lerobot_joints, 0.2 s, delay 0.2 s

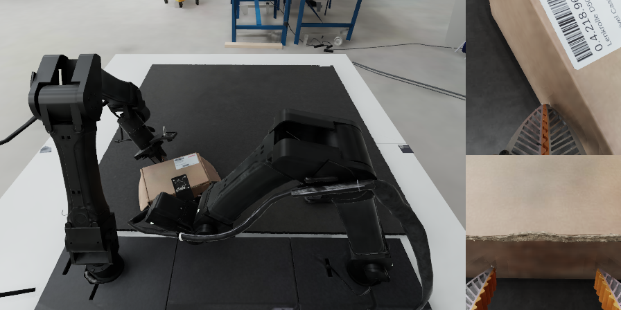R joints 85 116 60 -1 44 45, 169 130 53, 74 30 -60, 39 -92 3, 70. L joints 2 120 77 -66 31 100, 305 211 51, -28 -53 -80, -96 11 26, 0. Camera -214 -10 626, 70 2 -71, 2 -100 -1
{"right_j1.pos": 85.1, "right_j2.pos": 116.4, "right_j3.pos": 59.9, "right_j4.pos": -0.8, "right_j5.pos": 44.1, "right_j6.pos": 44.7, "right_grip.pos": 77, "left_j1.pos": 2.0, "left_j2.pos": 120.3, "left_j3.pos": 77.3, "left_j4.pos": -66.4, "left_j5.pos": 31.0, "left_j6.pos": 99.7, "left_grip.pos": 0}

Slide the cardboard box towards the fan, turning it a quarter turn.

{"right_j1.pos": 83.9, "right_j2.pos": 116.5, "right_j3.pos": 62.3, "right_j4.pos": 0.5, "right_j5.pos": 44.9, "right_j6.pos": 44.0, "right_grip.pos": 77, "left_j1.pos": 1.0, "left_j2.pos": 117.1, "left_j3.pos": 75.3, "left_j4.pos": -69.4, "left_j5.pos": 31.7, "left_j6.pos": 99.2, "left_grip.pos": 0}
